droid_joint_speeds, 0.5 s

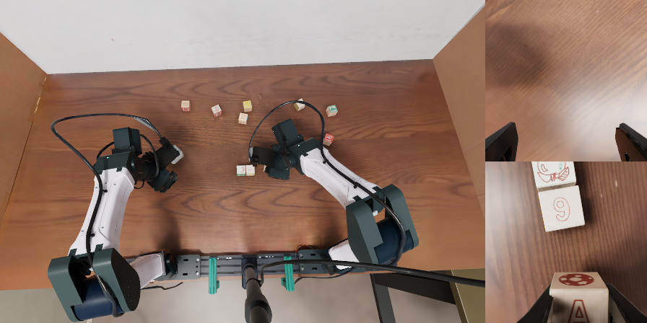R joints 23 98 58 -35 -16 -55, 304 -76 62, 15 34 -93, 98 -18 9, 30. L joints 8 82 56 -52 16 50, 280 244 112, 23 -24 -94, -70 -72 1, 65. Camera 44 15 864, 33 -1 -94, -4 -100 -1

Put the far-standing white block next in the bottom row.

[0.00, 0.02, 0.02, -0.01, -0.02, -0.05, 0.79, 0.00, 0.00, -0.01, 0.00, 0.00, 0.00, 0.30]
